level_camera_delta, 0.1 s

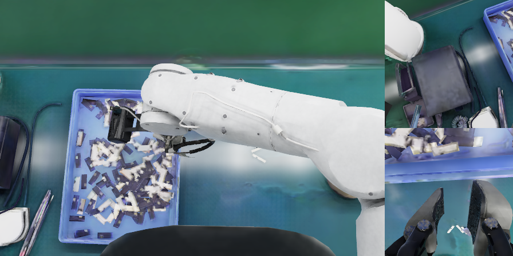R -35 900 222, 0 100 1, 12 -1 99, 24. L -448 691 175, 32 57 76, 93 -2 -38, 120. Camera 984, 0 97 26, 100 0 0

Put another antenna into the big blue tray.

R555501506499526500501
